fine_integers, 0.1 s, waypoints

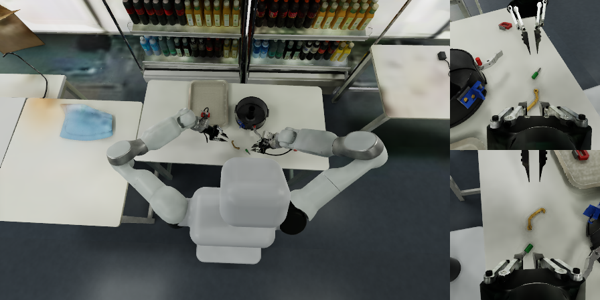R 389 -115 71, 10 49 -86, 98 -18 0, 18. L 437 37 90, -9 -69 -72, -96 26 -12, 21. Camera -42 17 1303, 32 2 -95, 3 -100 -1
38936,-11451,7139,-21152,-17583,-5745,1804,43679,3739,8969,14789,-20296,7348,2129

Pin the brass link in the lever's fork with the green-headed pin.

38906,-11463,7133,-21148,-17579,-5762,1838,44139,2901,7962,13569,-21593,6212,2194
